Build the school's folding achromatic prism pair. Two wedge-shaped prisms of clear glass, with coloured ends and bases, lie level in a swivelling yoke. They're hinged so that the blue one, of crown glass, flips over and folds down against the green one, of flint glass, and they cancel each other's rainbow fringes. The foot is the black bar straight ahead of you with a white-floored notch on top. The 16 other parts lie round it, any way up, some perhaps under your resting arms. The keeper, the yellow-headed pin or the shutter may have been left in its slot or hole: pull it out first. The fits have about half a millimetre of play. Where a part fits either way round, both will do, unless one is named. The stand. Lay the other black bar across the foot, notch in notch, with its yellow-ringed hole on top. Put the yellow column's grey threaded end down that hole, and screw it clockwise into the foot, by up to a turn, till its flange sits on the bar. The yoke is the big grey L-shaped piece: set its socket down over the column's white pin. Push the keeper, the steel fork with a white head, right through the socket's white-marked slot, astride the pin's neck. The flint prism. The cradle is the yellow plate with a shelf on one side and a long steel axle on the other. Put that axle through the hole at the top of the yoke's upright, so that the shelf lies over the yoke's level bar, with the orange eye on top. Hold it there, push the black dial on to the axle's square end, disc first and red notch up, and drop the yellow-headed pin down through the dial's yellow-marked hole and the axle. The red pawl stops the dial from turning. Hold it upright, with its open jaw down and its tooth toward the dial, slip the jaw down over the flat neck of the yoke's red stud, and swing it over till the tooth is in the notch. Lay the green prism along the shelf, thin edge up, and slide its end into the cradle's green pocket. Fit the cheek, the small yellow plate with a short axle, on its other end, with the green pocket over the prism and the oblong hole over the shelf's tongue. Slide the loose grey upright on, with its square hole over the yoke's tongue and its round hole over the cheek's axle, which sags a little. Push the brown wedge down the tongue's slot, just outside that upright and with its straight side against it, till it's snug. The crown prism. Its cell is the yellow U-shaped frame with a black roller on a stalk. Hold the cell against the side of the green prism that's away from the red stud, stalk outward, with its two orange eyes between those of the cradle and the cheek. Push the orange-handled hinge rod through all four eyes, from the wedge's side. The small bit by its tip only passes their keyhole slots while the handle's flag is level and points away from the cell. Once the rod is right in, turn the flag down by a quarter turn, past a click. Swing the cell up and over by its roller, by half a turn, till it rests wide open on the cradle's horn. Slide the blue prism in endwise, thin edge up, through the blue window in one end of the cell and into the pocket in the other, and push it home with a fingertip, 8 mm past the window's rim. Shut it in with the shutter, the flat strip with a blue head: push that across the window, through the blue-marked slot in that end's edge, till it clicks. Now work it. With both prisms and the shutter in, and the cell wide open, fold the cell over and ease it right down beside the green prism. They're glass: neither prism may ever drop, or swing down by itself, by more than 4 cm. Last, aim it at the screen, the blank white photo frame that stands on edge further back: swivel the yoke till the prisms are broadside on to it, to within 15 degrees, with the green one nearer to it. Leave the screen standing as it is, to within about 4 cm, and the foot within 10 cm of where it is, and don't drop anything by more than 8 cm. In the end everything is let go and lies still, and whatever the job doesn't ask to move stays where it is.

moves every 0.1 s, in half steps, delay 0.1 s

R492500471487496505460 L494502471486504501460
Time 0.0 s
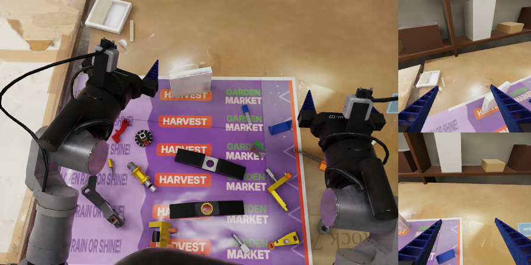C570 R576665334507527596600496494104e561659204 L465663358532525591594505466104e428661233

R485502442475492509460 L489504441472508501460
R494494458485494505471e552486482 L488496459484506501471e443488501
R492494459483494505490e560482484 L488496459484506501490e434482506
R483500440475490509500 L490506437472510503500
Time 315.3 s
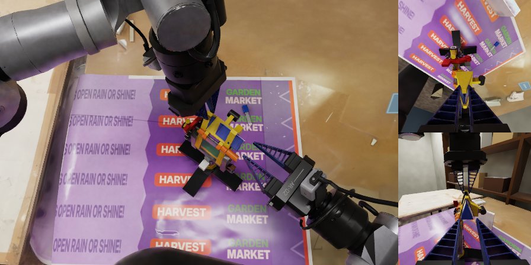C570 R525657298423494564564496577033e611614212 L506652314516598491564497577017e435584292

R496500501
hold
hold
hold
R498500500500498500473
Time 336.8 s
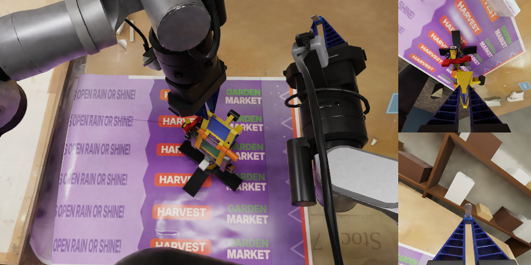C570 R553620346498503600582443503013e603594240 L506652314516598491563497577017e435584292

R482504481504486467490e511504484
R480508479506484466490e511508484
R477526474508484466490
R478544468508486466490
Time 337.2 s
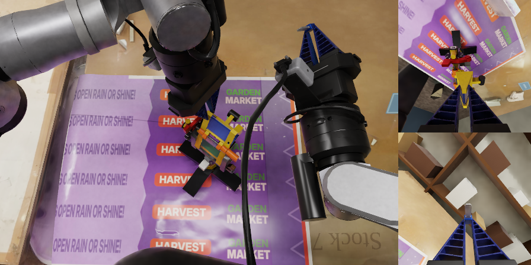C570 R549620342487500599563423508013e605595237 L506652314516598491563497577017e435584292

R474558462506488468490
R472560462509488470490
R483544475505492483490
R487546476504492481490
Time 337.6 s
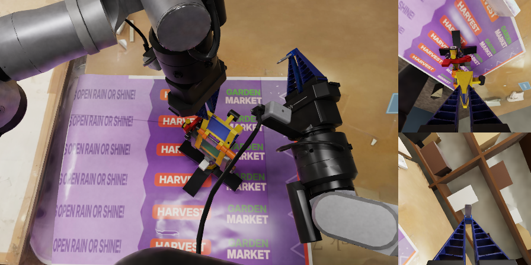C570 R544630335478497597544410508013e606600236 L506652314516598491563497577017e435584292

R480548469511488471490
R487546476504494481490
R487544476504494481490e498530490
R476548468509488472490e498536488
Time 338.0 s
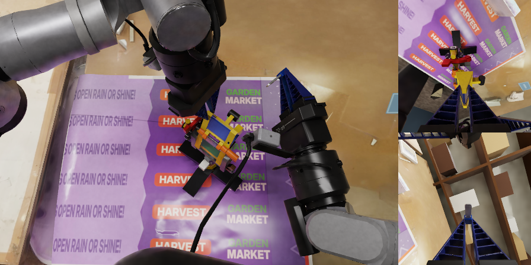C570 R540639330471496596528404505013e605605235 L506652314516598491563497577017e435584292

R485544476504492481490
R488538480505494485490
R485538476506492480490
R487542476504492481490
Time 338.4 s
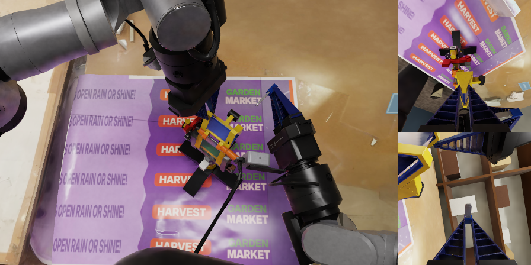C570 R536646325464496593513401500013e604610234 L506652314516598491563497577017e435584292

R491526485504494487490
R490522492502498491490
R486520492503498493490e497522493
R488520492501498496490e498522490
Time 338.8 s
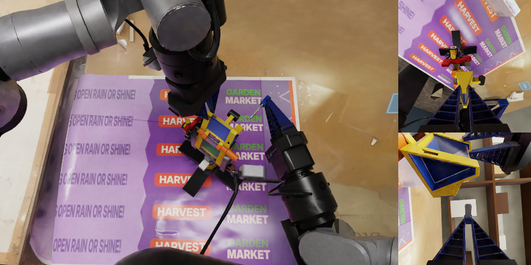C570 R534652322461497592504400498014e604613234 L506652314516598491563497577017e435584292

R493514497501498496490
R491510498
R491512496501498496490
R491514494501498496490
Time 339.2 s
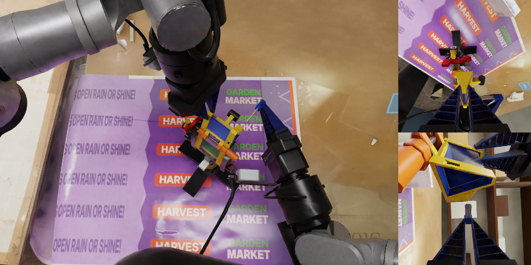C570 R532655321459497591501400497014e603616233 L506652314516598491563497577017e435584292

R493512495501498496490
R498508498
hold
hold
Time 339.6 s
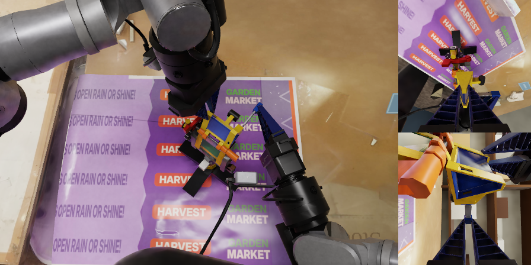C570 R531656321459497591498400496014e602617233 L506652314516598491563497577017e435584292

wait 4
R495500495
R492500489
R492500491
R493500493
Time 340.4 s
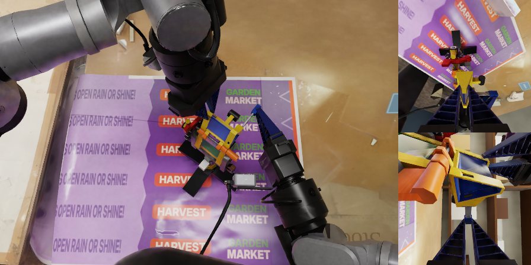C570 R530657319458497591498400496014e602618233 L506652314516598491563497577017e435584292

R492498489
R495500493e502510489
R495500493e500512488
R494500491
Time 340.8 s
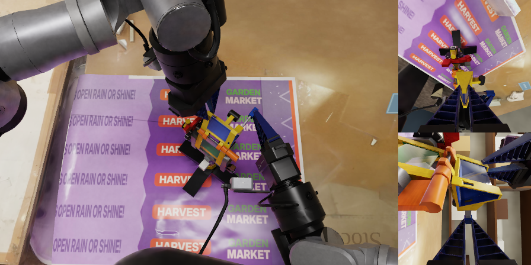C570 R529657318458497591498400496014e602619232 L506652314516598491564497577017e435584292

R494500491
R492500491
R492500489
R494500491
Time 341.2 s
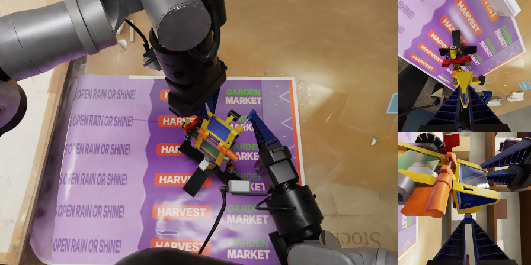C570 R528657316458497591498400496014e602620231 L506652314516598491564497577017e435584292

R494500491
R492500489
R492500491
R495500493
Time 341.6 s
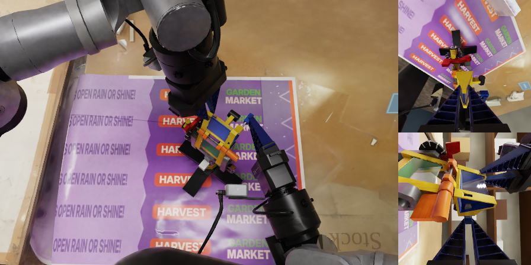C570 R526657315458497591498400496014e602621231 L506652314516598491564497577017e435584292

R492500489
R492500491
R492500491
R492500489
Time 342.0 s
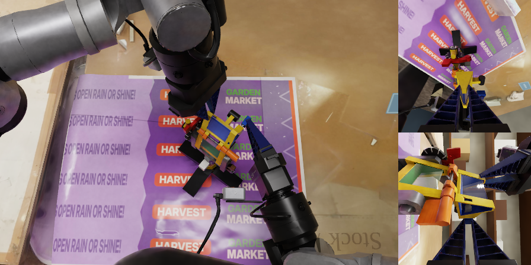C570 R525657313458497591498400496014e601622231 L506652314516598491564497577017e435584292

R492500491
R495500493
R497498496
R497498496
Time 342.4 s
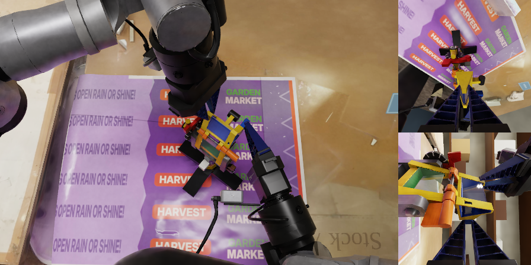C570 R524657312459497591498400496014e601623230 L506652314516598491564497577017e435584292

R497500496e500506492
hold
hold
hold
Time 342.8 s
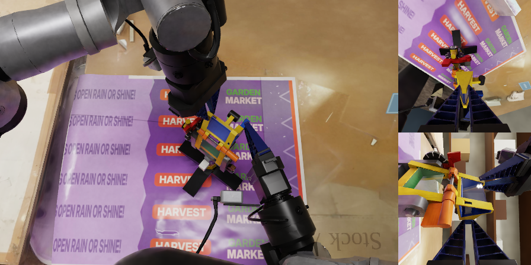C570 R524657312459497591499400496014e601623230 L506652313516598490564497577017e435584292

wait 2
R498498498500500500520
R498498498500500500520
R498498500500500500515
hold
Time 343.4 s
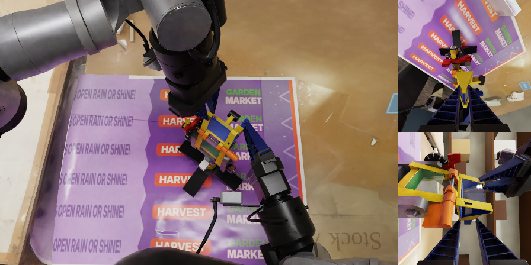C570 R524657311459497591498400496031e601623229 L506652313516598490564497577017e435584292

hold
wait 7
R511502471
R524504445
R520512455
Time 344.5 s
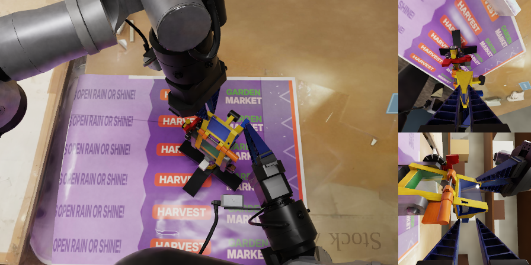C570 R525656308459496591498400495032e602623228 L506652313516598490564497577017e435584292

R521516459500498498500
R531518447504496497500
R540530442501496496500e520496443
R540532443501496496500e517498442
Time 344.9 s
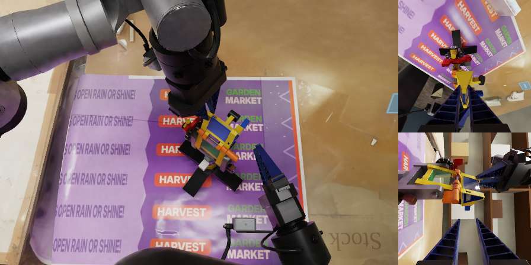C570 R530659298456495590498400493032e606621221 L506652313516598490564497577017e435584292

R542532445501496496500
R539530448503496495500
R526524465
R521520470499498496500
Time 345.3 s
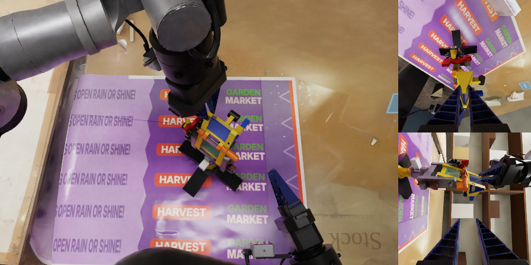C570 R537664288454494588496401491032e608620212 L506652313516598490564497577017e435584292

R521516470e505498464
R521518472499498496500e505500462
R518514478
R515512483502498498500
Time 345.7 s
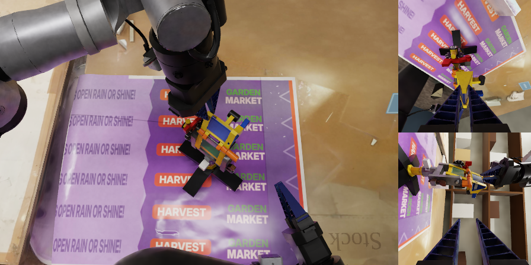C570 R541666282452494588494401490032e609620207 L506652313516598490564497577017e435584292

R511510484
R511510484
R509510484
R510510486500498498500
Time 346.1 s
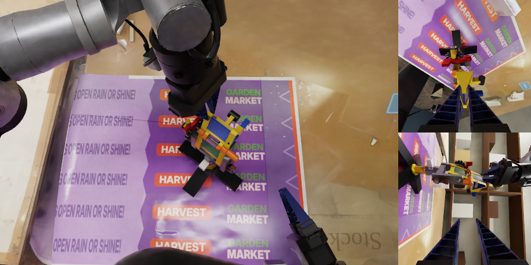C570 R543667279451493587494401489032e609620206 L506652313516598490564497577017e435584292

R510510486e501502482
R506506491e501502482
R505504495
hold
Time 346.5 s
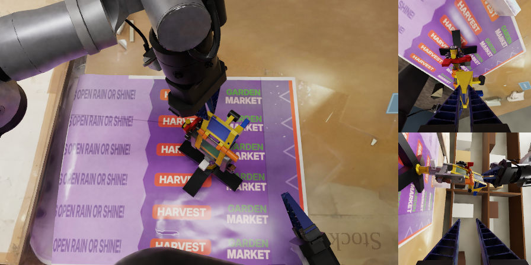C570 R544668278451494587493401489032e610620203 L506652313516598490564497577017e435584292

hold
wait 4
L494500499500484500490
L487500498500468500490
L485500497500464500490
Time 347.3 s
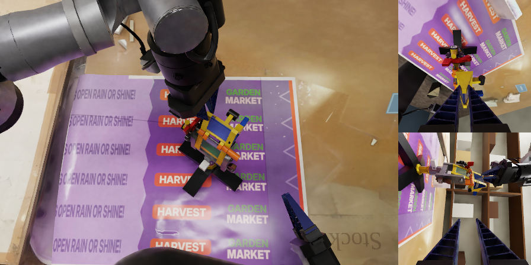C570 R544668277451494587493401489032e610620203 L505652313517598492556497583017e433583292

L487500494500464500490
L487500494500466500490
L487500494500466500490
L486500492500464500490
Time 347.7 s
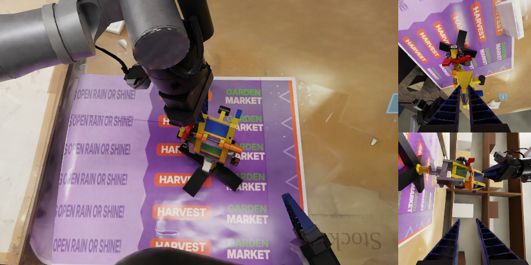C570 R544668277451494587493401489032e610620203 L503652312519598496531498595017e427582291

L488500492502466502490
L488500492502466502490
L488500490500466500490e481500496
L488500490500466500490e483502495
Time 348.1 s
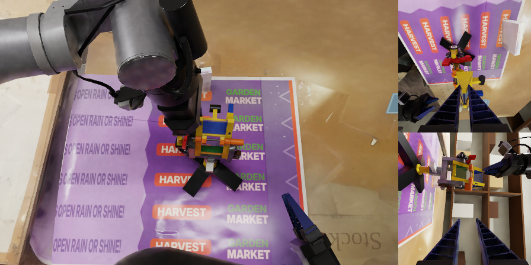C570 R544668277450494587493401489032e610620203 L501652311519598502504497600017e422580290

L490500488500464500490
L491500487502464500490
L492500489502466502490
L494500489500466502490
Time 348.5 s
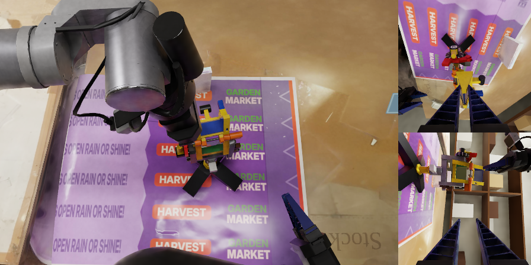C570 R544668277450494587493401489032e610620203 L499652308518598507476497597017e420579289

L493500487500466500490
L493500487500466500490
L493502487500464502490
L495500487502464502490
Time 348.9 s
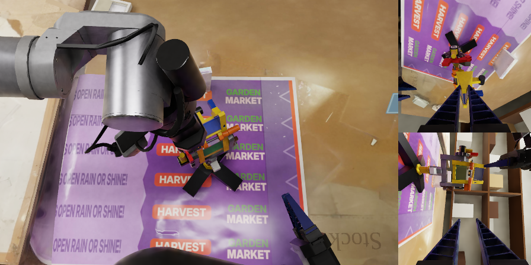C570 R544668277450494587493401489032e610620203 L498652306516598511450498587017e420577289

L495500487502466502490
L497502493500482502490e505506503
Le500510502
hold
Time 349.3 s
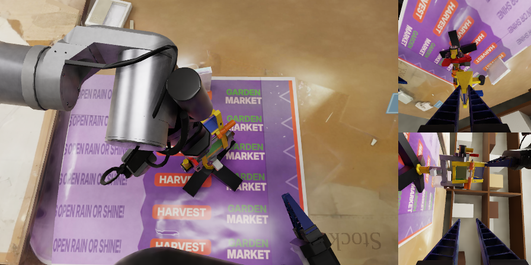C570 R544668277450494587493401489032e610620203 L498652304513598515435497576017e422577289

hold
L498500500500500500520
L498500500500500500520
L498500500500500500515
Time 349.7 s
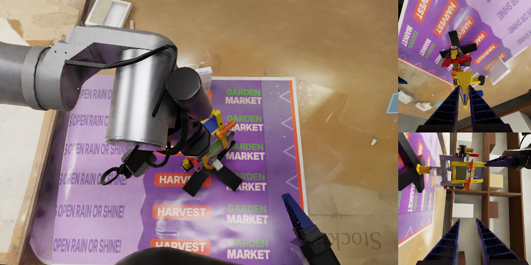C570 R544668277450494587493401489032e610620203 L498652303513598515435497576027e422577289

hold
L498498502
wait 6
L495468497500502500500
L490438492500504500500
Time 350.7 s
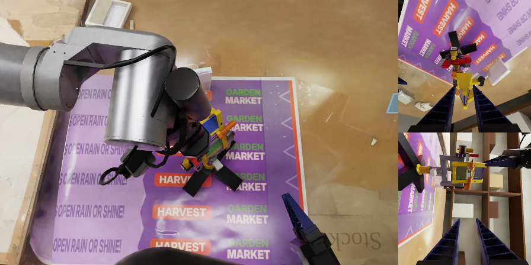C570 R544668277450494587493401489032e610620203 L497651303513598514435497576035e421577289

L495452505501518496500
L498484513501532494500
L497504517499532494500
L499506516499532494500
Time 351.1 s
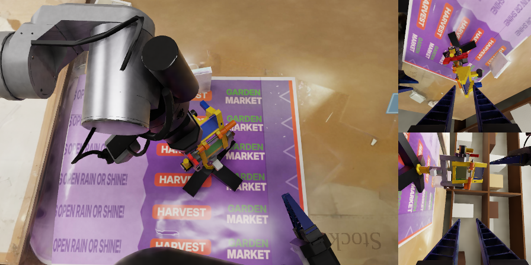C570 R544668277450494587493401489032e610620203 L496645304517598512449498586035e417575287

L497508517497534494500
L497506519497534494500
L498506521499532492500
L499506518499532492500
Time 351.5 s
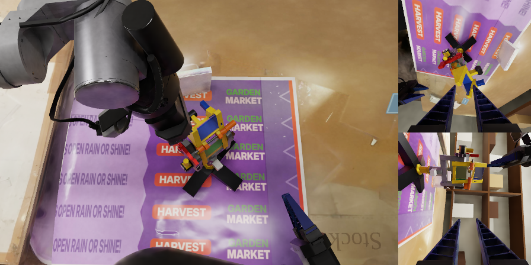C570 R544668277450494587493401489032e610620203 L495646307523597505475501597035e413579287

L497508519499532494500
L499506518499532494500e503530506
L497508517497532494500e507532507
L499508516497534494500
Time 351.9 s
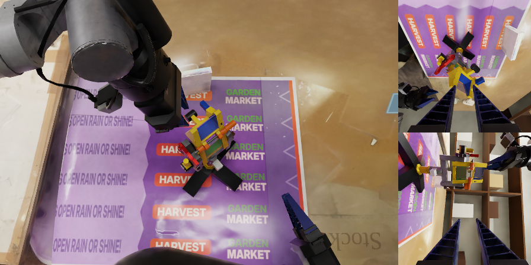C570 R544668277450494587493401489032e610620203 L495648311528596498501502600035e413583287

L497506519497532494500
L497506517497532494500
L497508519497532494500
L499508518497532494500
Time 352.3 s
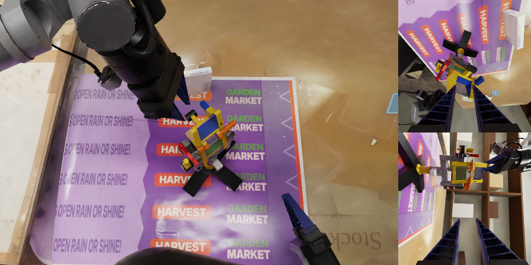C570 R544668277450494587493401489032e610620203 L494649314530595489528502596035e416587289

L497506519499534494500
L497506517499534494500
L497506517497532494500
L499506516497532494500
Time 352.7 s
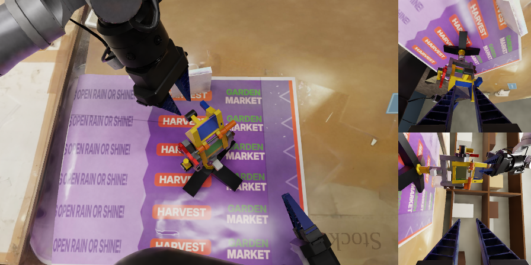C570 R544668277450494587493401489032e610620203 L493651318529594480553501585035e422590291

L499504518499532494500
L499504518499532494500
L502510512498522498500
L503516504498510500500
